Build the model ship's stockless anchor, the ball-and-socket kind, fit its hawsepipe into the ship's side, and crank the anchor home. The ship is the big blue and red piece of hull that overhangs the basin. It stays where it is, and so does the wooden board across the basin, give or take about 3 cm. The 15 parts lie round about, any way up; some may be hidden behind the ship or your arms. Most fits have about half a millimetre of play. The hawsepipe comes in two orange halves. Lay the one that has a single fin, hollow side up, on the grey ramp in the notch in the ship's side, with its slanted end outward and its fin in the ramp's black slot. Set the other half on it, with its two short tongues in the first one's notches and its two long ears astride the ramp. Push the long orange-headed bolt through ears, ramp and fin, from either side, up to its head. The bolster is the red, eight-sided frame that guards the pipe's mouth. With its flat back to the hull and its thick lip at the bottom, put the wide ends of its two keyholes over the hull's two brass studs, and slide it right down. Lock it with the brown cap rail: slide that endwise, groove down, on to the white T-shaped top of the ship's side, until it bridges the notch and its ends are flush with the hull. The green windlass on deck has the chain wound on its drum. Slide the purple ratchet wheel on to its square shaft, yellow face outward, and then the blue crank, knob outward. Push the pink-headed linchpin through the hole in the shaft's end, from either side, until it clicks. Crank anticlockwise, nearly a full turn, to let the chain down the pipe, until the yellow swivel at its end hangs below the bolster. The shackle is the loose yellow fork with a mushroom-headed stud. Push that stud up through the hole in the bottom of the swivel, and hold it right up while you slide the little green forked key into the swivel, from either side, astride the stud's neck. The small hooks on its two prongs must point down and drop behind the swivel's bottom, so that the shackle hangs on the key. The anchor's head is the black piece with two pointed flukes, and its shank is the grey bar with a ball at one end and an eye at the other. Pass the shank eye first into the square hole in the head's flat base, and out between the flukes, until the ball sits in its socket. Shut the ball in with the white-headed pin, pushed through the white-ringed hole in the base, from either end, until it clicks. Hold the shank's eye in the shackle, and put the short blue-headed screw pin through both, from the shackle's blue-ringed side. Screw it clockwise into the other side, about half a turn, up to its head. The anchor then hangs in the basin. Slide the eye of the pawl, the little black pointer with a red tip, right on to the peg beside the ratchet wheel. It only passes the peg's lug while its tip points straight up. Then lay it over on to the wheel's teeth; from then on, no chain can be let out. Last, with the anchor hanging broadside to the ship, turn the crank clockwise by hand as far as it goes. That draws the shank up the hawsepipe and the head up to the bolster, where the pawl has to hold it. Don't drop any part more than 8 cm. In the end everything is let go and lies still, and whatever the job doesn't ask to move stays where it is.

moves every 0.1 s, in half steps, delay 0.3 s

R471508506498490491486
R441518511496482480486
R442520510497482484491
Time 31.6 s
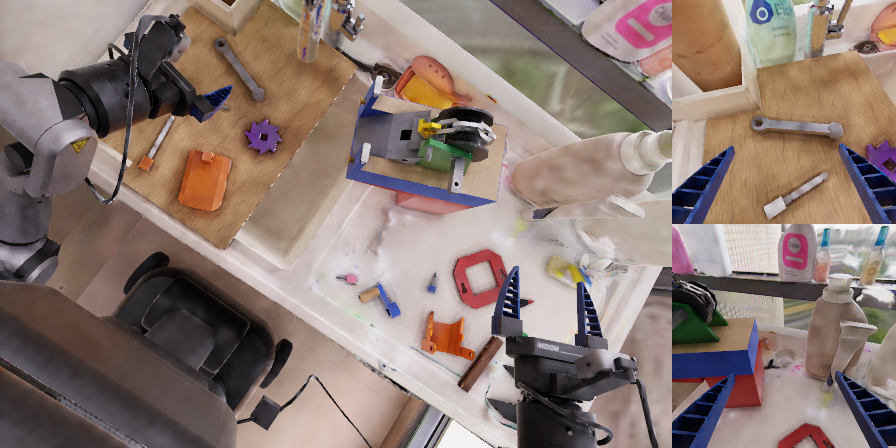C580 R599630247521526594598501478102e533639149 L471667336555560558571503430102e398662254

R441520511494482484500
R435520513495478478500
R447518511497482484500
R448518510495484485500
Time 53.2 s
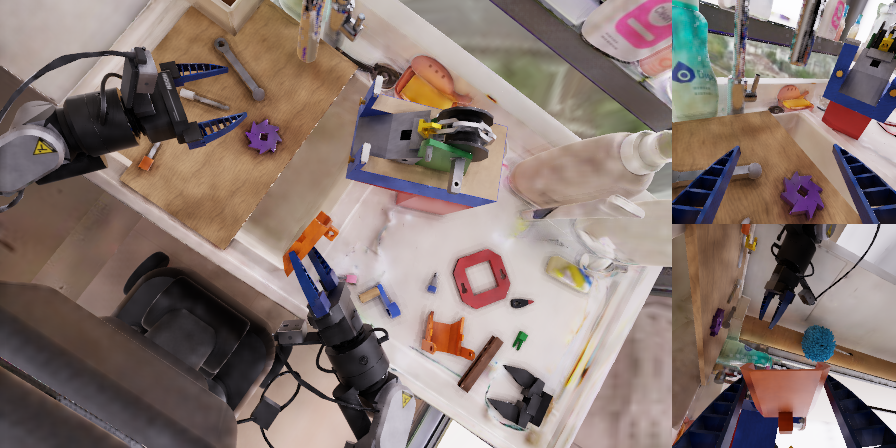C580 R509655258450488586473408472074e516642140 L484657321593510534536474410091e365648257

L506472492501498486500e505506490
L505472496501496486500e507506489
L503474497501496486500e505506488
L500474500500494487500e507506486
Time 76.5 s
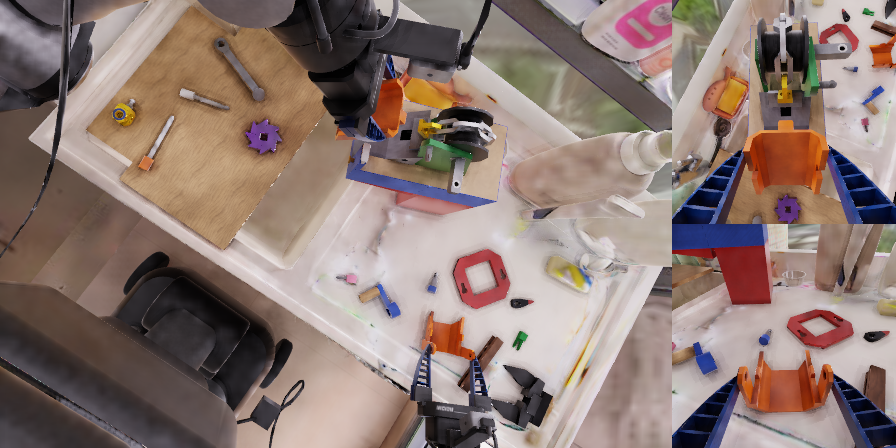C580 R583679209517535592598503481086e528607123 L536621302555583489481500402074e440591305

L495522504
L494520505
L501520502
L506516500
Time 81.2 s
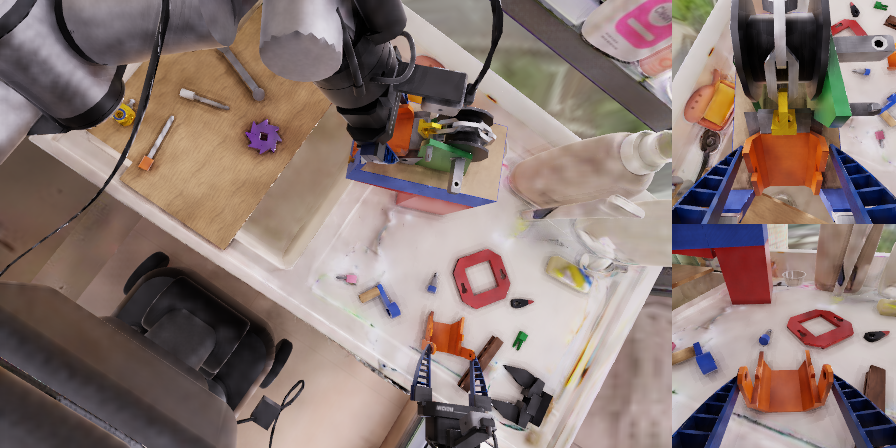C580 R583679209517535592598503481086e528607123 L545636300555583489481499402083e446598301

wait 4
R495466507502494493490 L473460502
R490432513504490486490 L447418506497500500500
R486444517504486480490 L467412486490504495517
R483474517506486479490 L495436460485508495517
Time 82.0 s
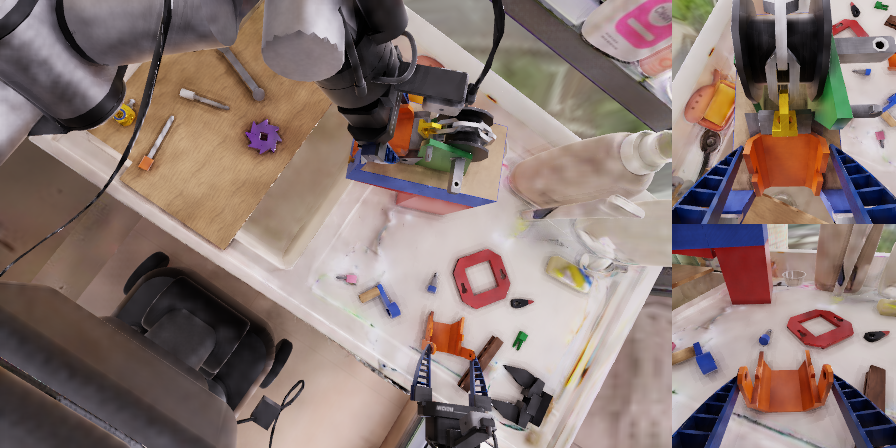C580 R583679209517535592598502481086e528607122 L544635300555583489481499402083e446597301

R483488517507486481490 L506450445482510497510
R490490513505492488490 L504468465489506499500
R489492512504492486490 L490476461486510496500
R483490514504488480490 L477478446480514496500
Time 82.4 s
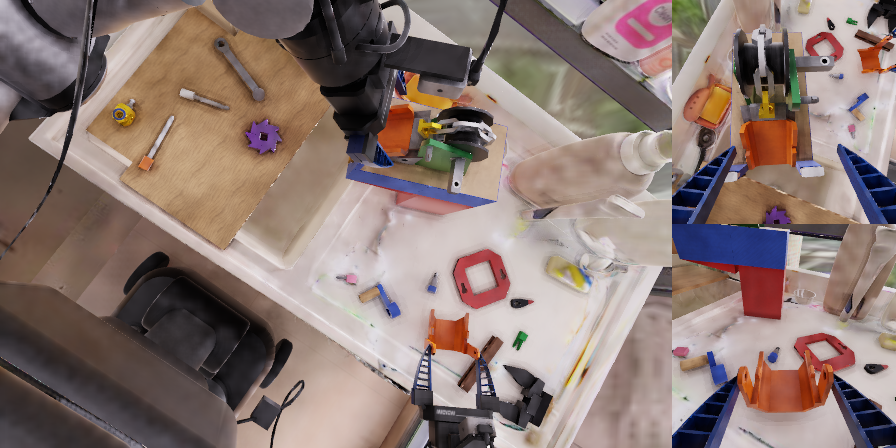C580 R580670212512530595599489491086e526604121 L539621295555581480477492403099e443593303

R483486517509486479490 L473478441479516494500
R484484519509486479490 L463490447482516494500
R485488516506488479490 L452500449484518493500
R482488516506488479490 L446506452485518492500
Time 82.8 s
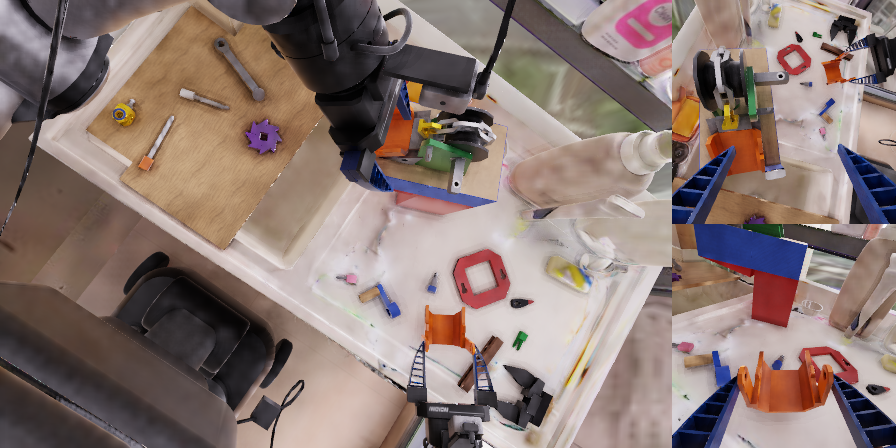C580 R577669215508526596597477498086e525607121 L537615285555576466469482407100e443594303

R489490512505492488490 L465506472490512495500
R489490512505492488490 L468514475492512494500
R485490513504488480490 L456524464492516491500
R483488514506486479490 L447532459491518489500
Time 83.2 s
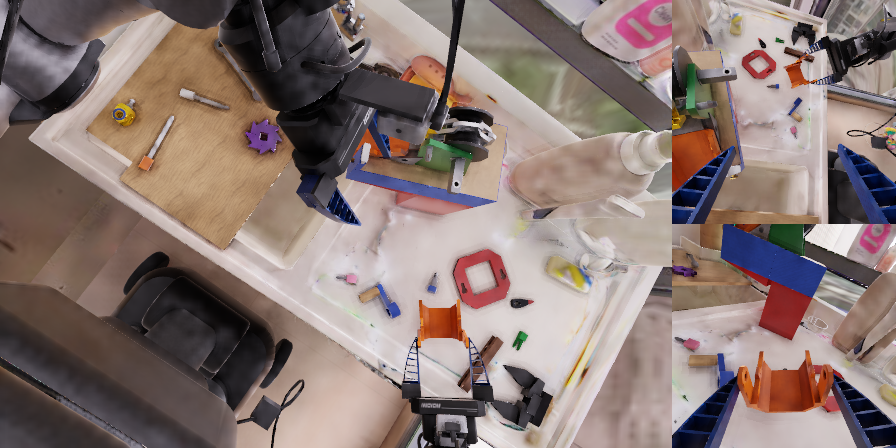C580 R574667217503521598593464505086e524611122 L528615274553570452456474414100e437601306

R489490509504492486490 L465522475494512492500
R489492509504492486490e493518504 L472532479497512490500
R483490511506488482490e492522506 L471546472498518486500
R483486514509488479490 L466560469498520486500
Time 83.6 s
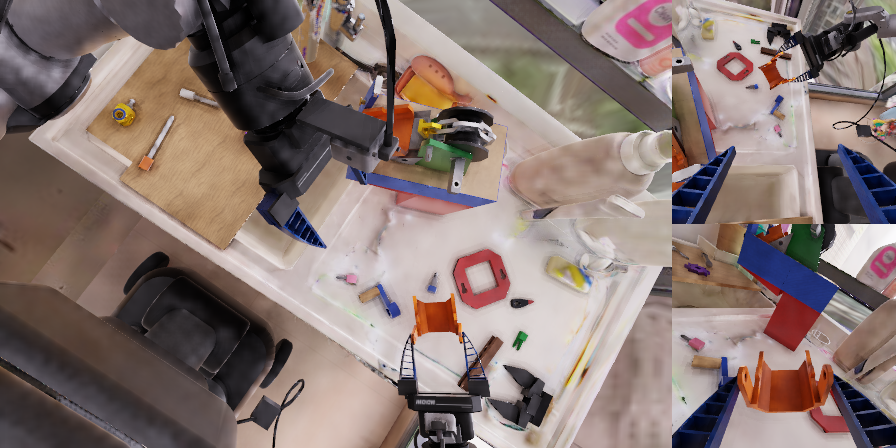C580 R571665220498518598587453511086e524613123 L520619267551564442445473421100e431610307

R492492509505492488490 L479536481498510491500
R489494509504492486490 L491542487502508490500
R483492511504488480490 L500558487508512485500
R480488514506486479490 L499574483508514485500
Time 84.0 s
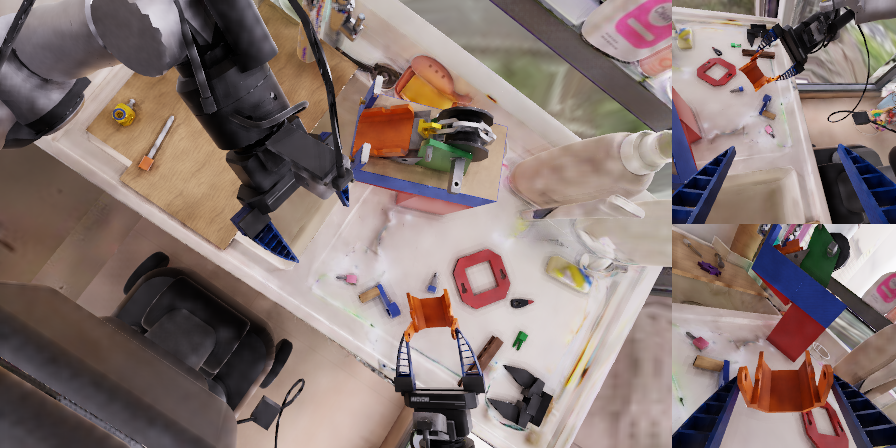C580 R568664222493515599580442515086e523616124 L515628262549559436434478428100e425620305

R489490509505492488490 L498544488504508489500
R488492510505492488490 L490546498504500489500
R482494513507486481490 L487558506510496484500
R480492514506486479490 L481570508511494485500
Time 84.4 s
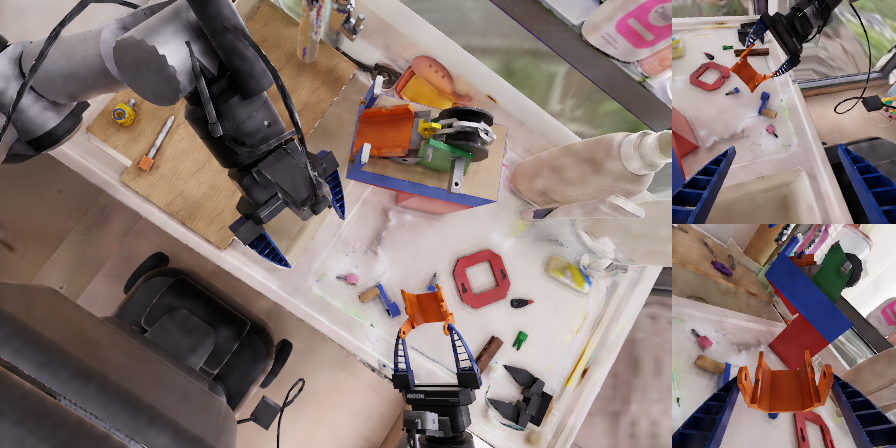C580 R565663223487514598572433519086e523618125 L514638260550558435426489433100e422627303

R477492517508484475490 L487540503506496492500
R472490519509480471490 L493514501
R470490520511478470490
R470492520510478468490
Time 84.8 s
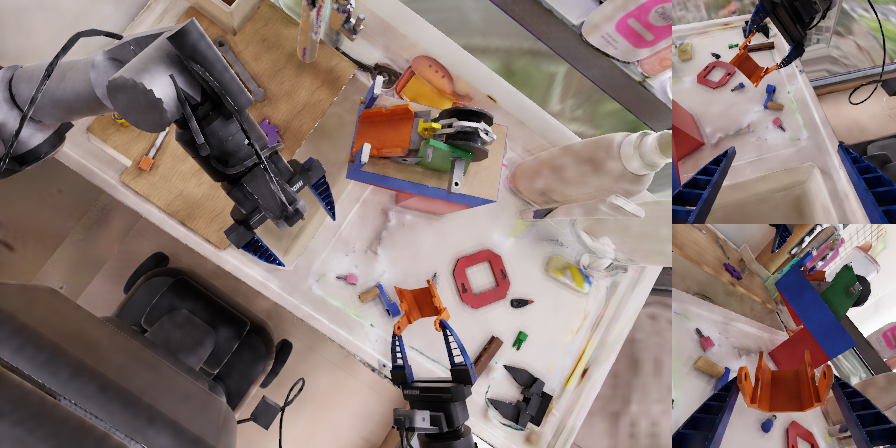C580 R561662226480513597559422522086e524620126 L512649260557556440427501432100e413635299

R473492521510478468490
R473492521509478471490
R482494513507486484490
R485496510505488485490
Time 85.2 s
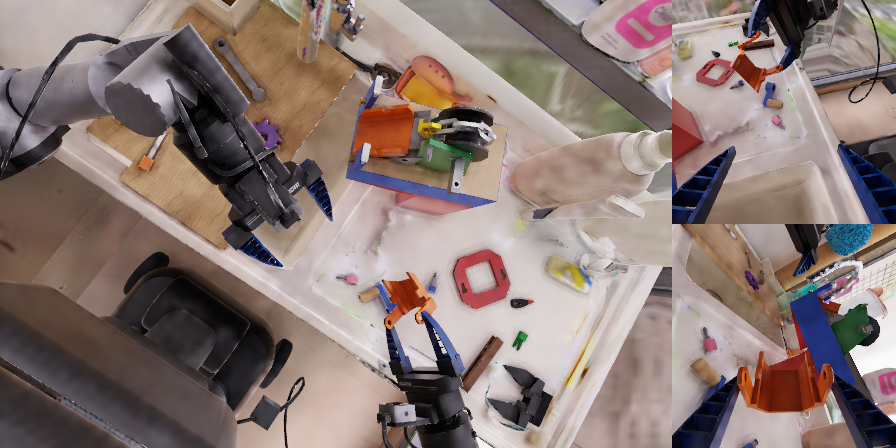C580 R556661229470512594539411524086e526623129 L512650260557556440427502432100e412636299

R483498511504486480490
R485494513506486482490
R489494509504492489490
R491496505505494490490
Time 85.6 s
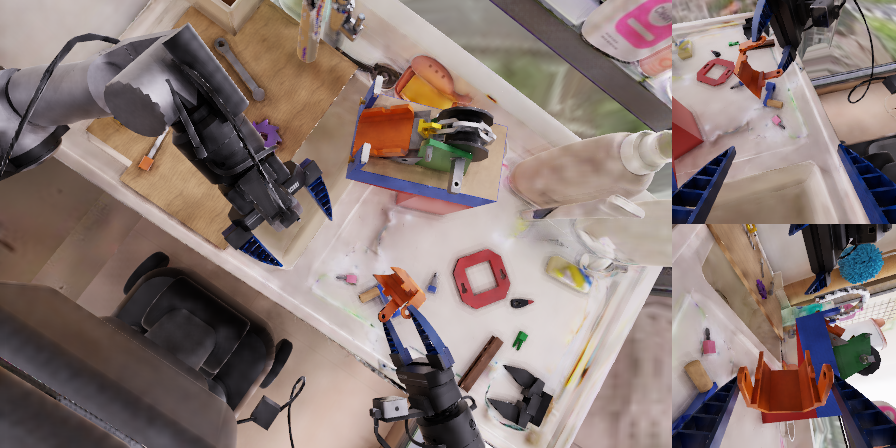C580 R551660232460514591519405523086e529624131 L512650260557556440427502432100e412636299

R490498506505492488490
R489496509504490486490
R489496509502490487490e517490504
R488496508504490489490
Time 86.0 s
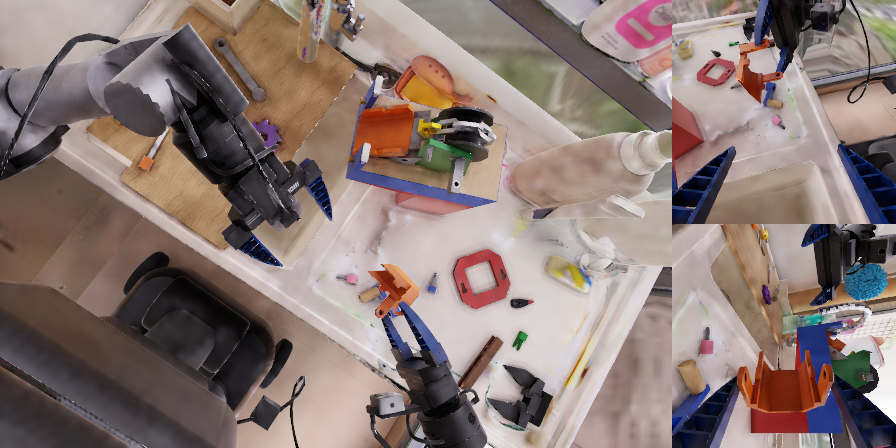C580 R549660233456515589510403521086e530625132 L512650260557556440427502432100e412636299

R493498504502494493490
R496498501
hold
hold
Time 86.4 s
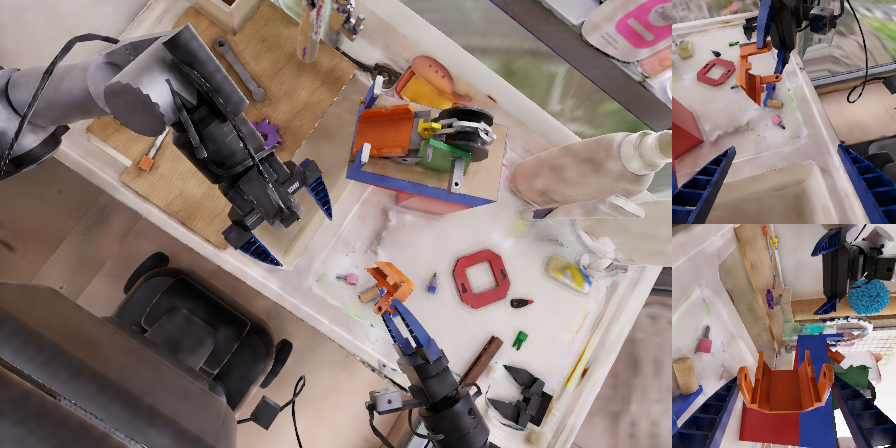C580 R547659235452517586500402519086e532624133 L512650260557556440427502432100e412636299

hold
R490498506504492486490
R482498513508482472490
R479494518510478468490
R476494518510478468490
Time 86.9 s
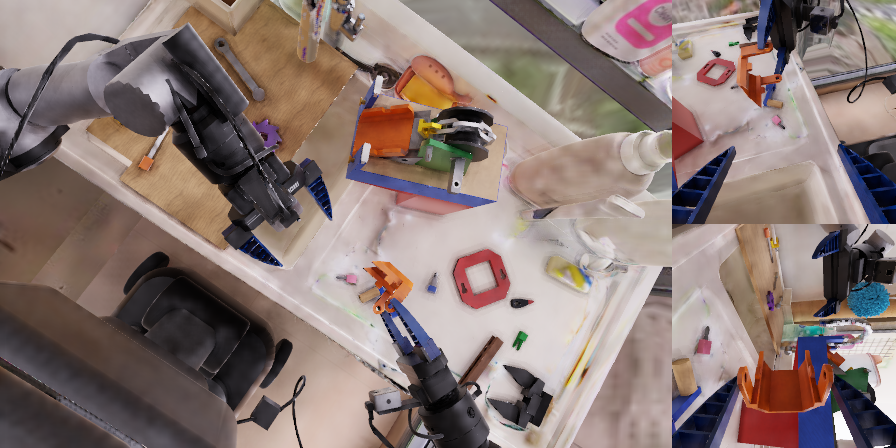C580 R547659235452517586499402519086e532624134 L512650260557556440427502432100e412636299

R475494516510478468490
R476494515510478468490
R479494515510478468490e526482509
R479496515508478469490e526478509
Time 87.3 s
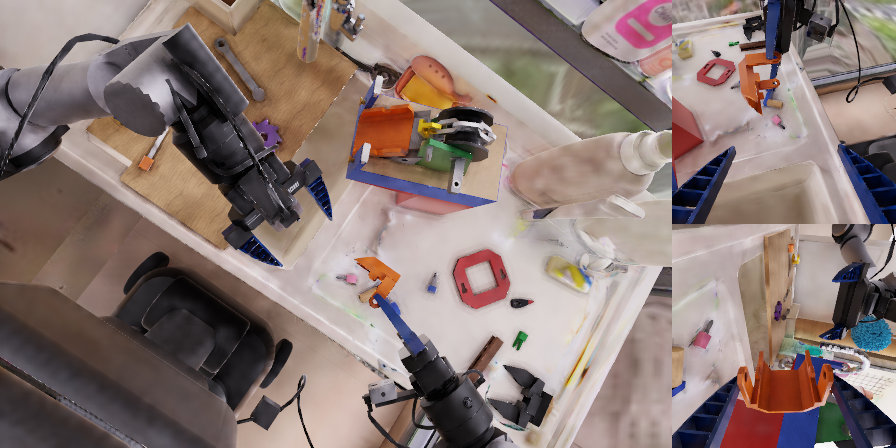C580 R543659238445524580475404512086e535624136 L512650260557556440427502432100e412636299

R478498514507480468490
R478498514508480467490
R479494513510478468490
R482494513510478468490
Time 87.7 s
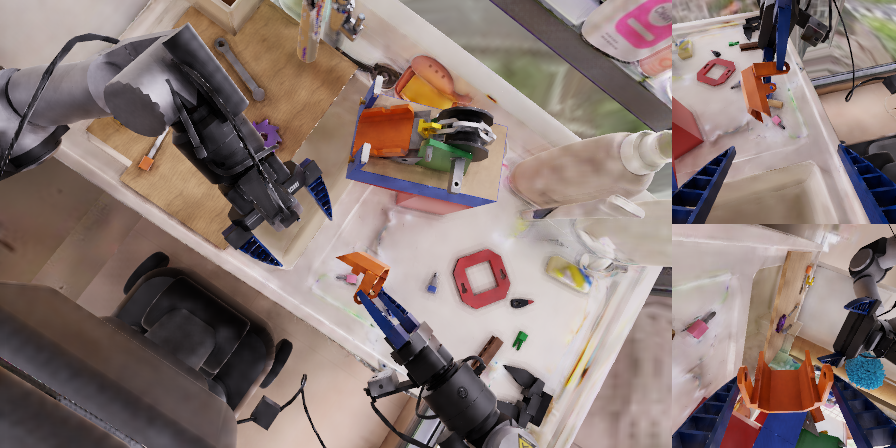C580 R538659241439534572450413499086e540621138 L512650260557556440427502432100e412636299

R481496511510478468490
R479496513510478468490
R479498513508478467490
R481498511508478467490e518480509
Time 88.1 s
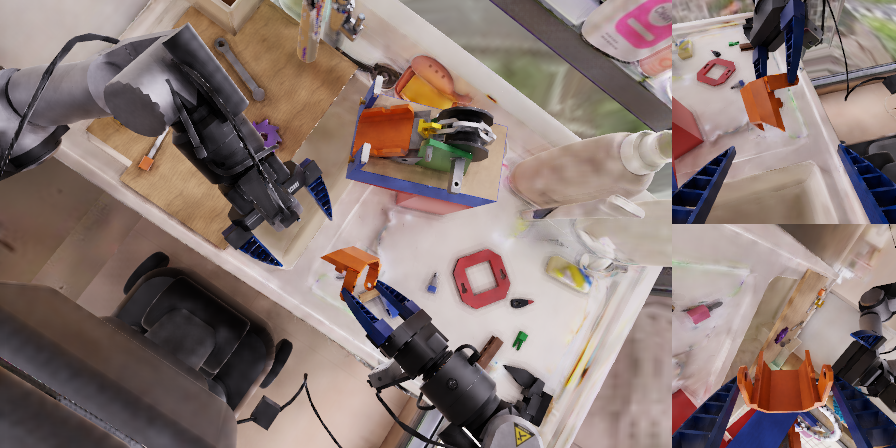C580 R534659243438544565432428485086e543619140 L512650260557556440427502432100e412636299

R479498510510478468490
R478498508508478469490
R478498508508478469490
R479498510510478468490
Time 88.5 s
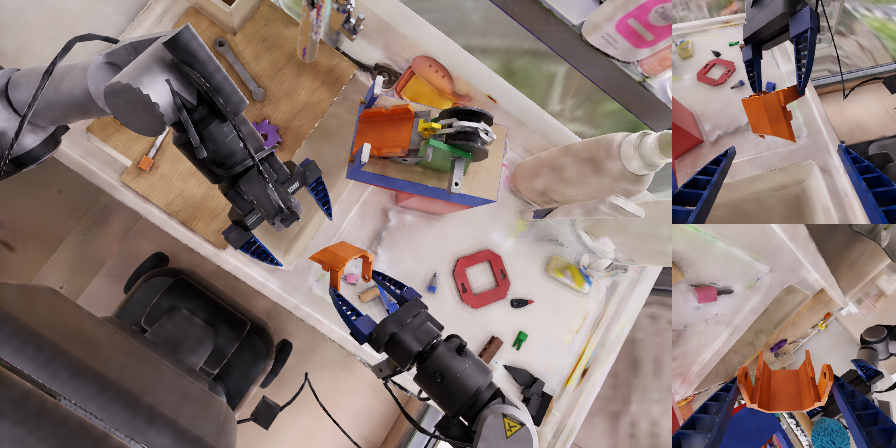C580 R530659245441555559420448470086e546616142 L512650260557556440427502432100e412636299

R478500508511476470490
R478500508509476471490
R487498506506486482490
R487496506505488485490
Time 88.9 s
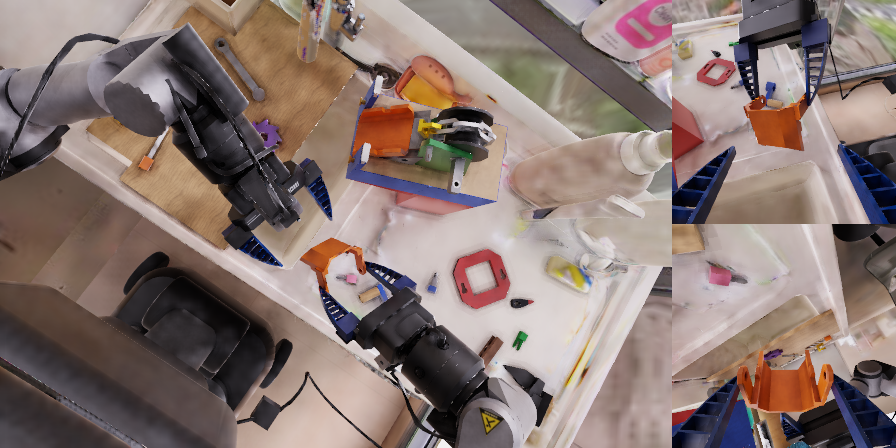C580 R527659247446565554417469454086e549614143 L512650260557556440427502432100e412636299

R490500506506486482490
R485498507507484481490
R488498508507486481490
R488498508507486481490
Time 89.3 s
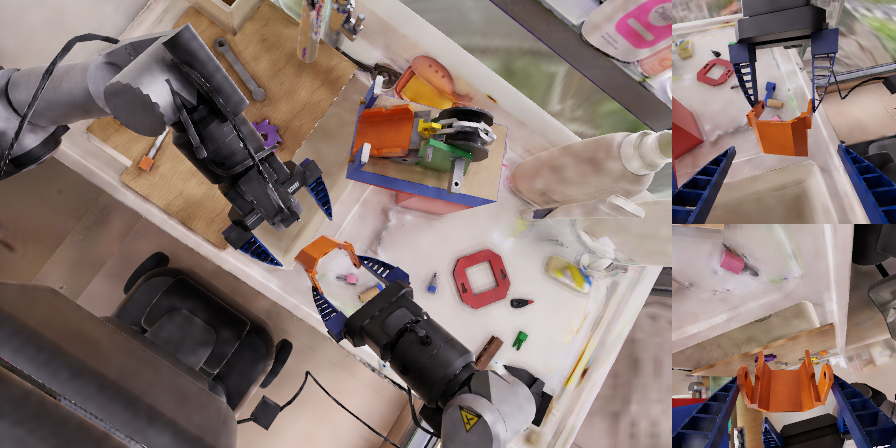C580 R524659248450570551419483444086e551612145 L512650260557556440427502432100e412636299

R488498508507484481490
R491498505504490489490
R494498502
hold
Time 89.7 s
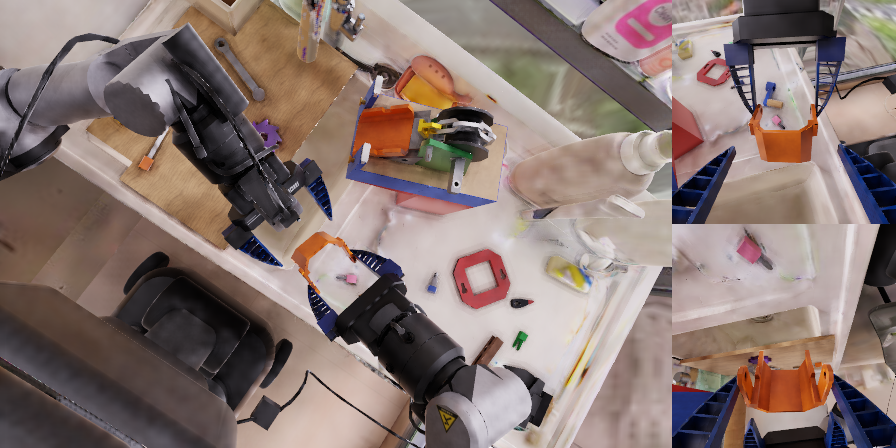C580 R522660249456575550424498435086e552611147 L512650260557556440427502432100e412636299

hold
hold
hold
L511512488
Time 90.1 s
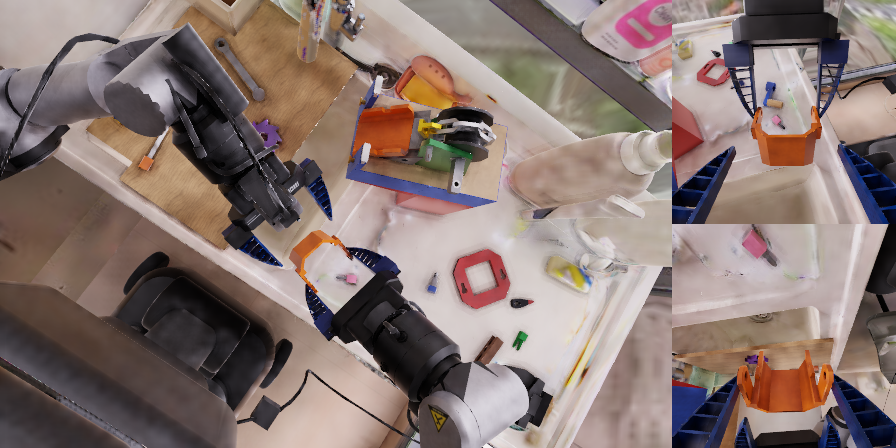C580 R521659250456576549426501433086e553610148 L512650260557556440427502432100e412636299

L519520479498500501500
L516518479
L513514484
L514514486
L513514484
L508510488
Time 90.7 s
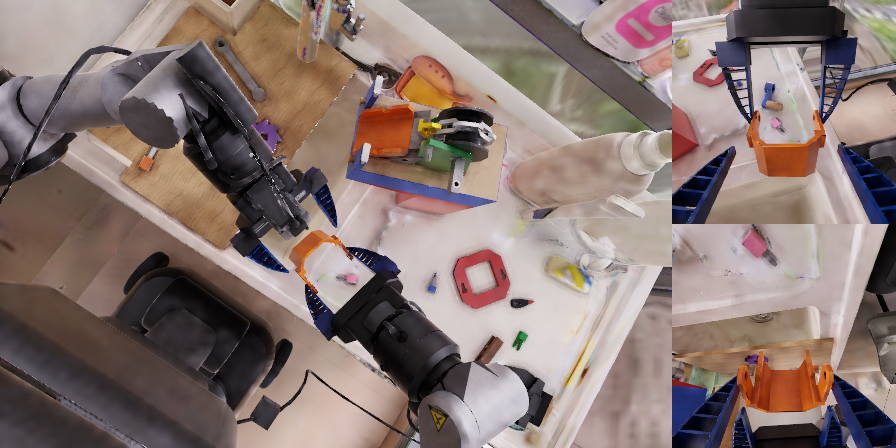C580 R521659250456576549426501433086e553610148 L514653257557556440427501431100e414637298

L507508489
L508508491
L508508491
L508508491
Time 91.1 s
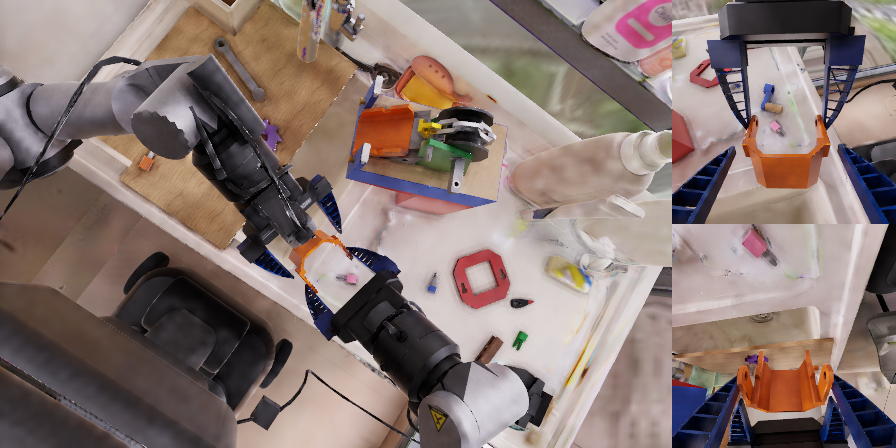C580 R521659250456575549426501433086e553610148 L516655255557556440427501431100e415638296

L508508491
L506504492
L503502495498502501460
L502500496500502500460
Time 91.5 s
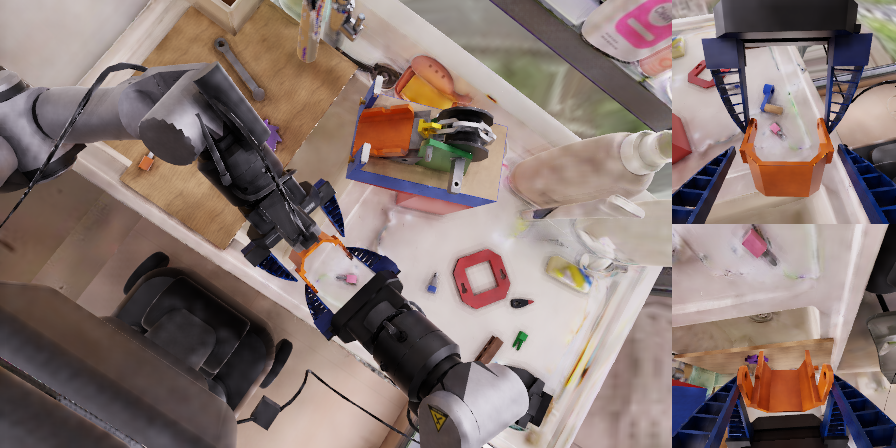C580 R521659250456575549426501433086e553610148 L518657254557556440427501431100e416639296

L500500497500502500460
L500500497500500500460
L500500497500500500460
L500500497500502500460
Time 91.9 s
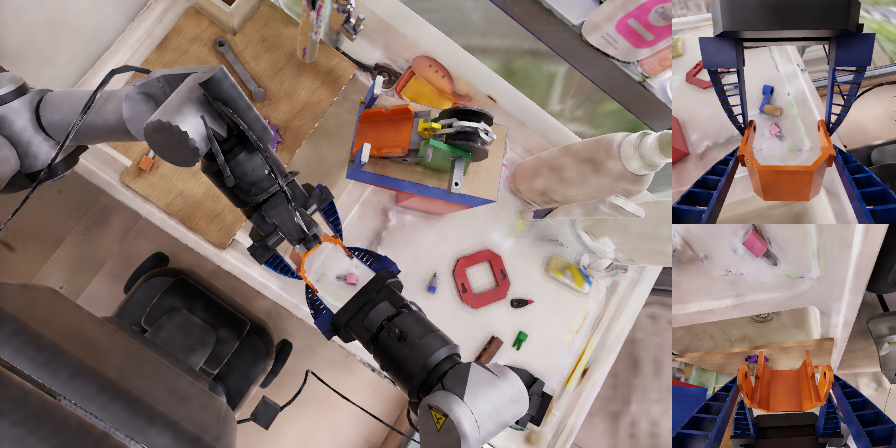C580 R521659250457576549426501433086e553610148 L518657253557556440427500432086e417639295

hold
hold
hold
hold
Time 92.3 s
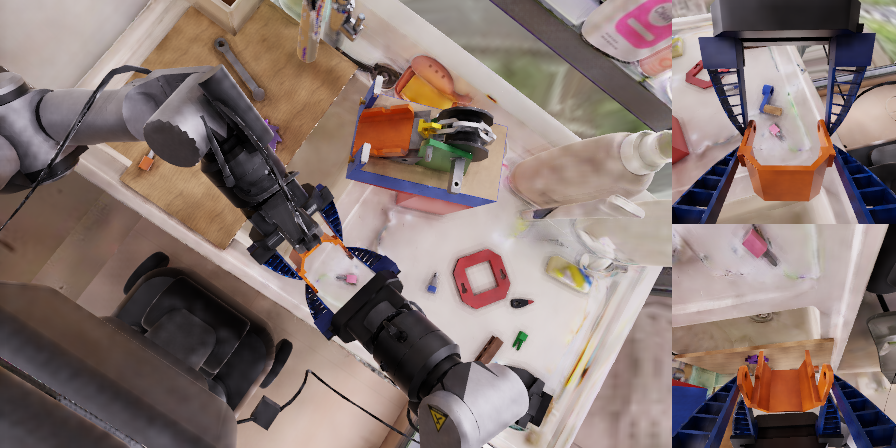C580 R521659250457576549426501433086e553610148 L518657253557556440427500432086e417639295

R500498500500498500514
R500498500500498500514
R500500500500500500512
R502502499
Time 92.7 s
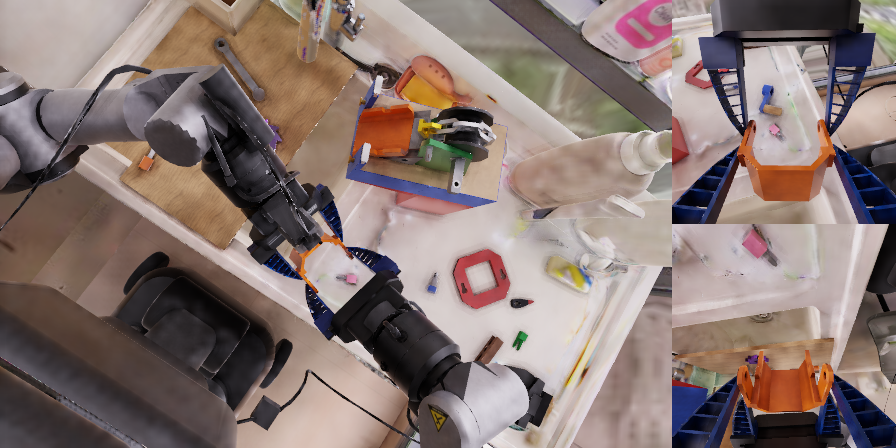C580 R521659250456576549426501433086e553610148 L518657253557556439427500432086e417639295

hold
hold
R503502500
R517480486
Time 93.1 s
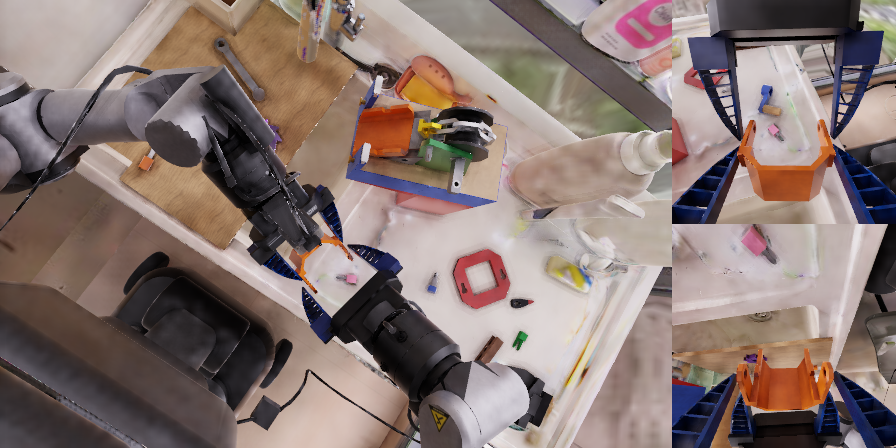C580 R521659250456575549427501432098e553610148 L518657253556556439427500432086e417639295

R528456471
R540448466
R541446465
R527468479
R513492494
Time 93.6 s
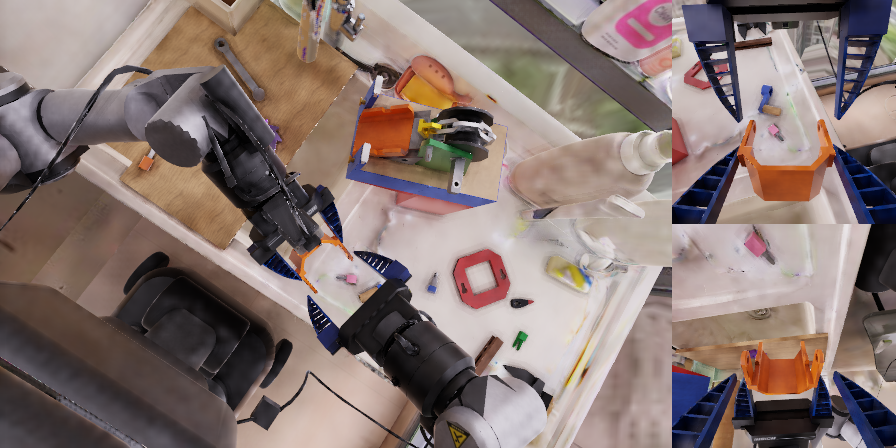C580 R523653246455575549427500432098e552607145 L518657253556556439427500432086e417639295

hold
hold
hold
L495466528502494512490
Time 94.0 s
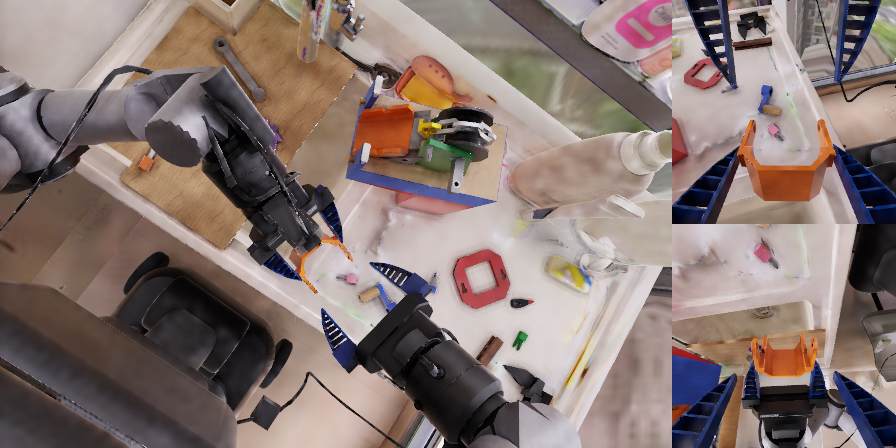C580 R527648242456575549426501432098e551605142 L518657253556556439427500432086e418638296

L488432557507488523490
L496402556516482515490
L499392535521476509490
L510392533521476503490
L524396543518476500490
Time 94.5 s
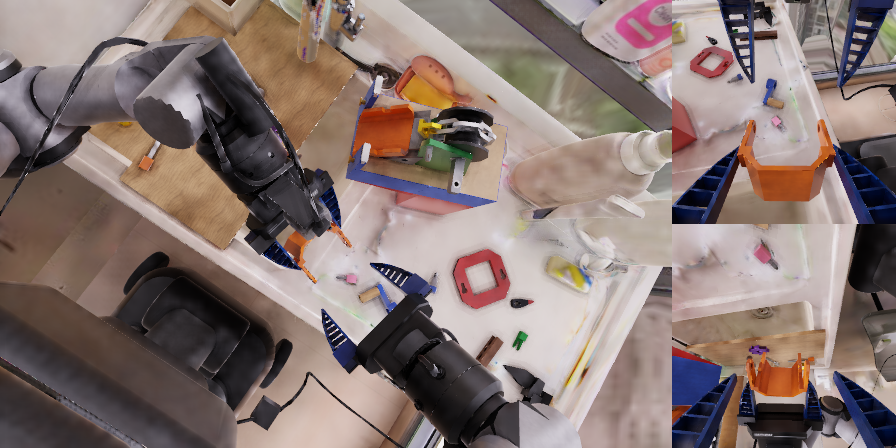C580 R527648242456575549426501432098e551605142 L517648259554563444431494427086e421631300

L532408556514474501490
L537414568511472501490
L534440571508474503490
L531460568505478506490
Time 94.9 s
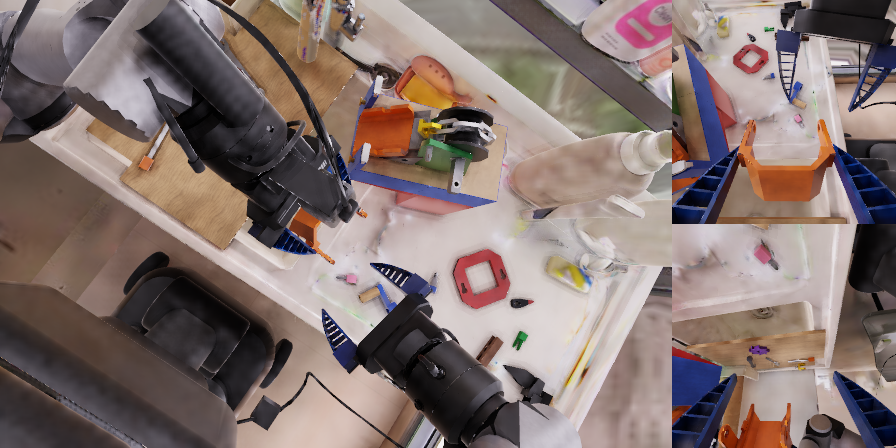C580 R527648242456575549426501433098e551605142 L520628267559571462446500416086e427615307

L529472568504480507490
L517482538503488503490
L515500540501488504490
L518514558501484510490
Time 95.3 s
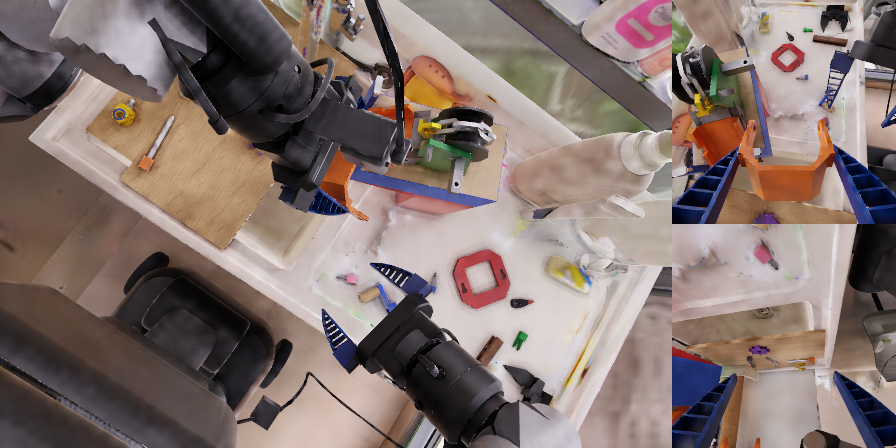C580 R527648242456575549426501433098e551605142 L526617280562574476461503408086e432603308

L520516567500482513490
L514508541501488507490
L509512529500490506490
L509520529498492507490
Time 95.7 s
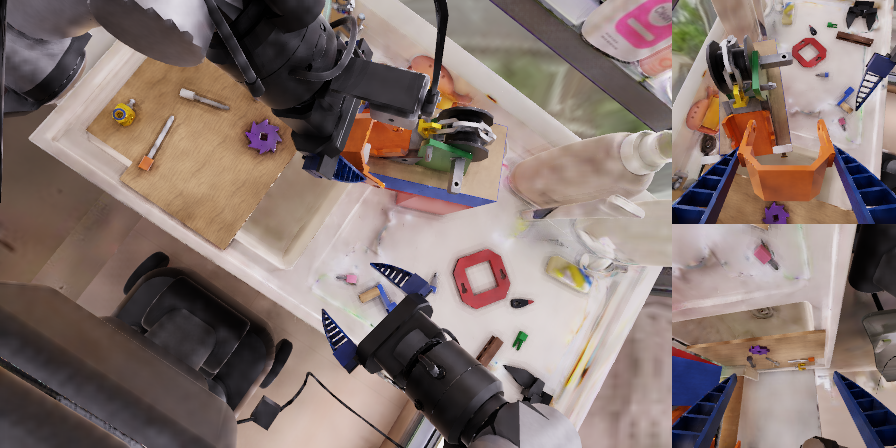C580 R527648242456575549426501433098e551605142 L530616289561577482469502405086e434599307

L508522530500492506490
L505516525500494506490e500486500
L506512519501496504490e500486500
L503510521501494504490
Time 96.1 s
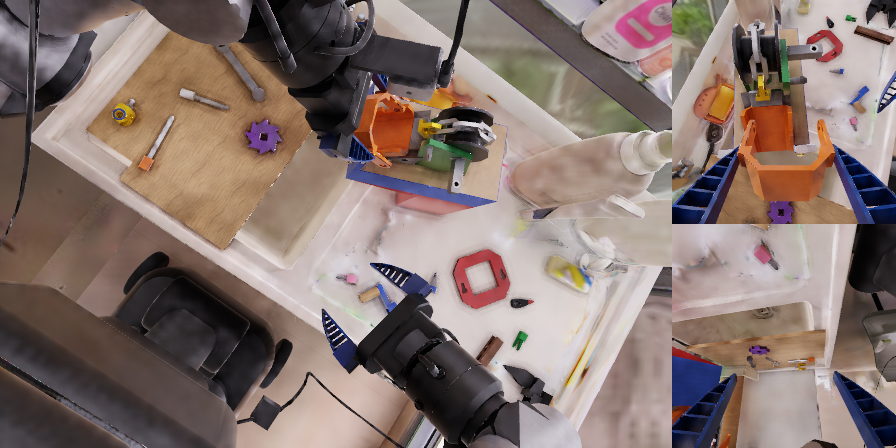C580 R527648242456575549426501433098e551605142 L532619297558580486477499403086e437597306

L501508517
L503508513
L503508510501498502490
L502508512500496503490
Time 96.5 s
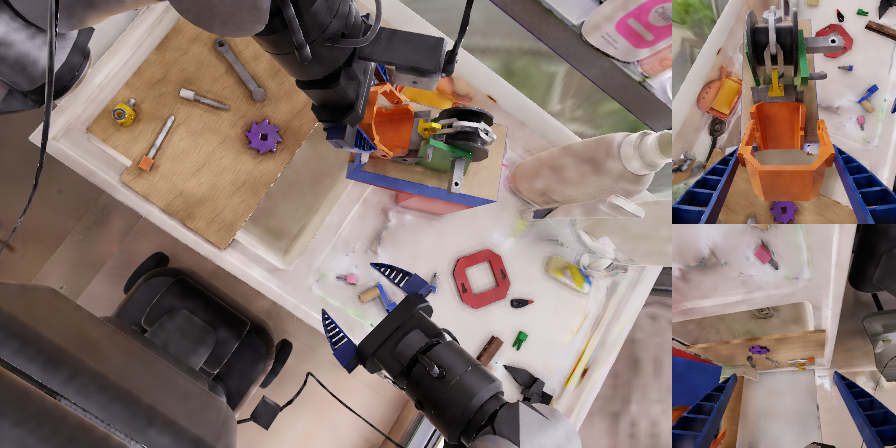C580 R527648242456575549426501433098e551605142 L533622300556582488481499402086e438595306

L502506512
L501504507
hold
hold
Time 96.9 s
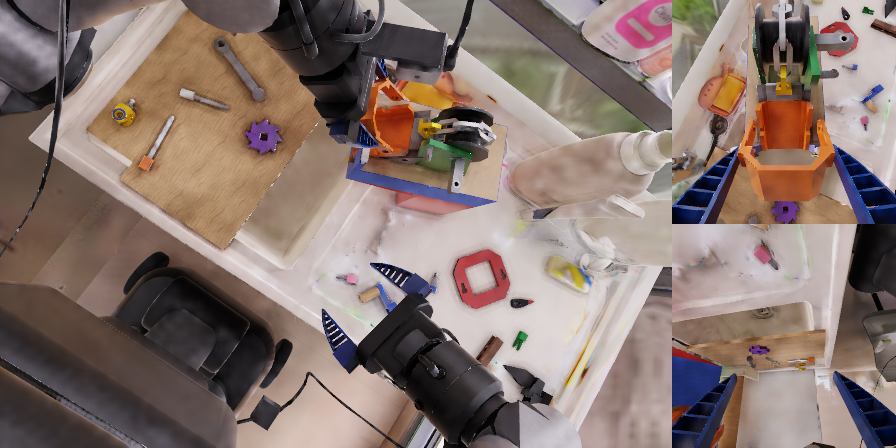C580 R527648242456575549426501433098e551605142 L534623302556582488482498402086e438595306

hold
L506502500503498500490
L509504498506498500490
L505502496
hold
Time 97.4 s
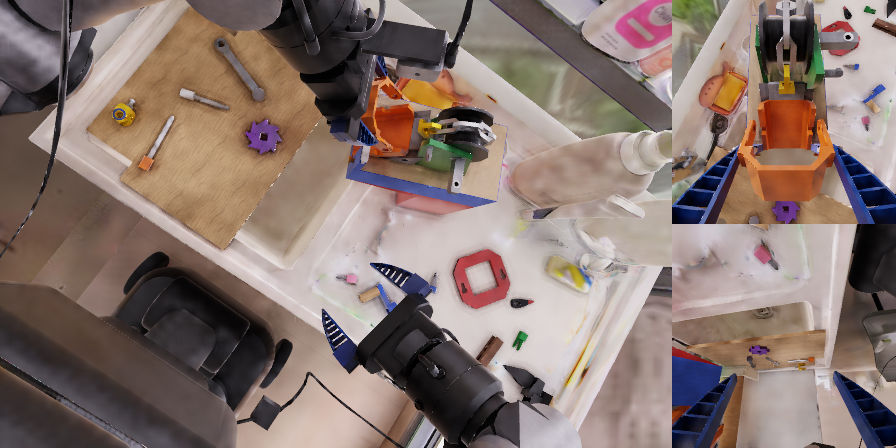C580 R527648242456575549426501433098e551605142 L534624303555583489483498401086e438595306

hold
hold
hold
L501502502
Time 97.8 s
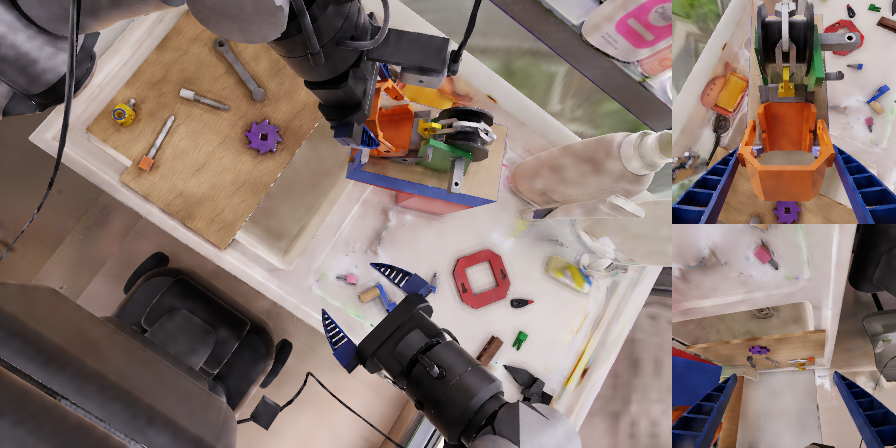C580 R527648242456575549426501433098e551605142 L535624302555583491483500401086e439595305

L504504502
L504506499
L506506498
L506506498
L506508498
L506508498
L507508499
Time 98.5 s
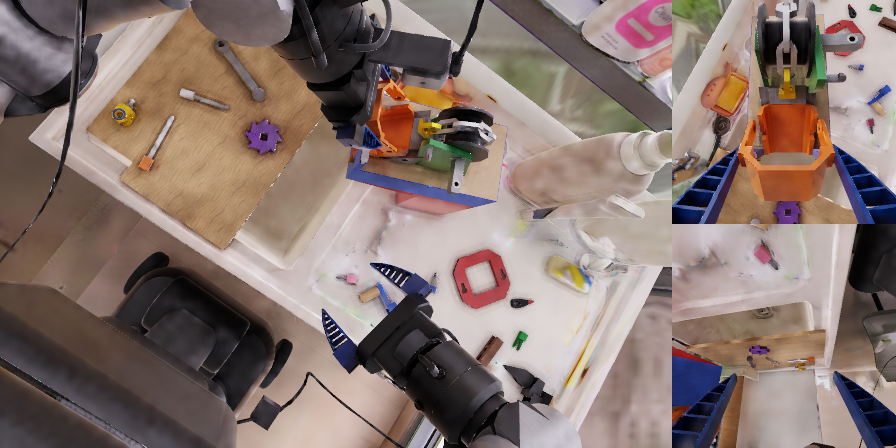C580 R527648242456575549426501433098e551605142 L536625302555583491483500401086e440595305

L507510499
L509512498
L509512498
L506508500
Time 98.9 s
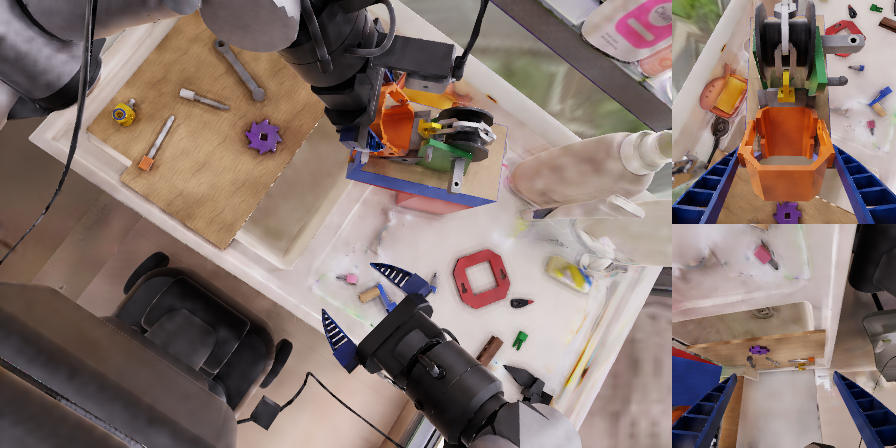C580 R527648242456575549426501433098e551605142 L537626302555583491483500401086e440596305

L501504502
hold
hold
hold
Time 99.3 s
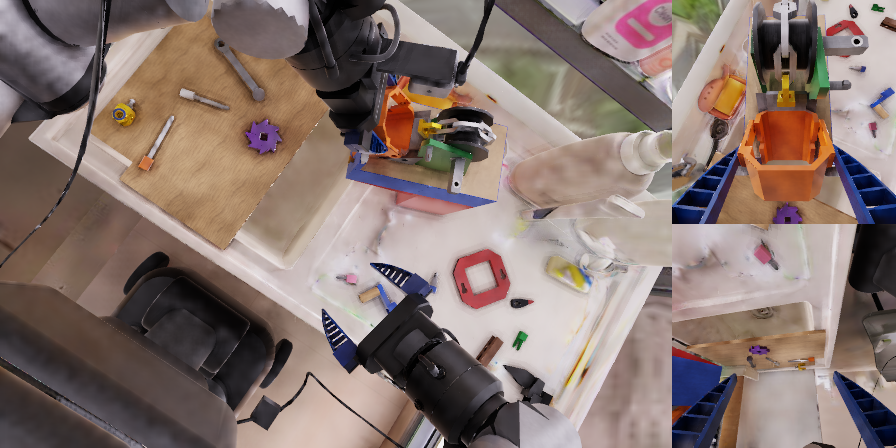C580 R527648242456575549426501433098e551605142 L538627302555583491483501401086e441596304

L504508499
L510512499
L514516498
L514516498
L513514497
L512512498
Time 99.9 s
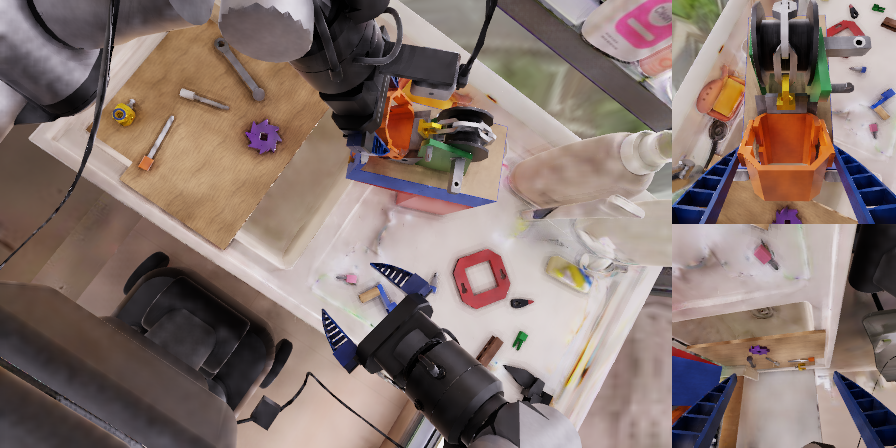C580 R527648242456576549426501433098e551605142 L540629301555583491483500401086e442597303

L507510499
L507508499
L507508499
L509510498
